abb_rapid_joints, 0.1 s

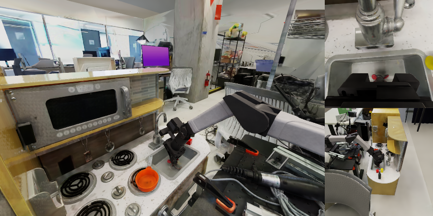R joints -3 175 130 -15 -1 0, 580 -24 -34, 49 -1 -87, -3 -100 -1, 20. Camera 228 402 481, 67 -64 -36, -69 -73 2
MoveAbsJ [-2.6,174.8,129.5,-15.3,-0.7,-0.4], vmax, fine, tool0;
g_MoveTo 20.1;

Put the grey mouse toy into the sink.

MoveAbsJ [-3.4,176.0,131.7,-14.9,-0.1,-0.5], vmax, fine, tool0;
g_MoveTo 14.0;
